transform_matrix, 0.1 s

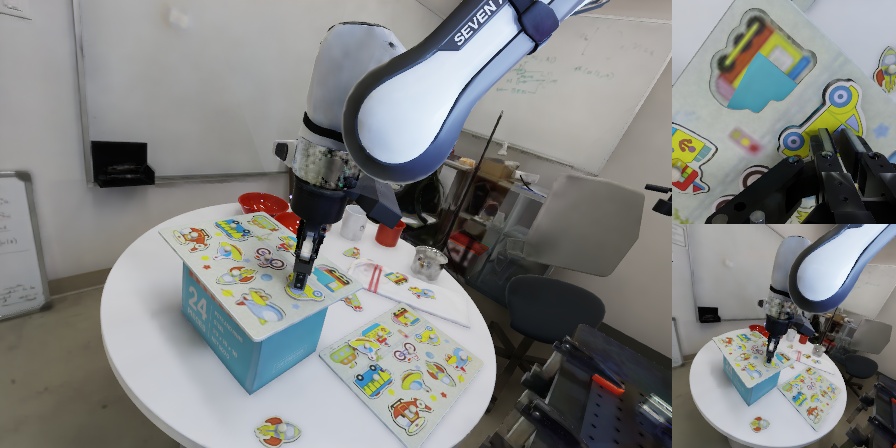R 533 196 190, 0 0 -100, -67 74 0, 12. Camera 254 499 485, 56 -72 -42, -69 -68 24
matrix: -0.740 -0.673 -0.002 0.533 -0.673 0.740 0.004 0.196 -0.001 0.004 -1.000 0.190; gripper: 0.012

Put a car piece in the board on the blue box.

matrix: -0.739 -0.673 0.002 0.534 -0.673 0.739 0.002 0.195 -0.002 0.000 -1.000 0.187; gripper: 0.000
